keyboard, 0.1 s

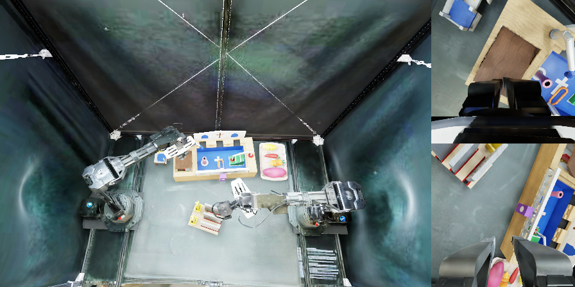R 118 995 230, -20 93 30, -42 -36 83, 19. L -134 1091 437, 0 100 0, 82 0 57, 0. Camera 1249, 2 90 43, 100 -3 0

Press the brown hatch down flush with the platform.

R> d3 r1 s2
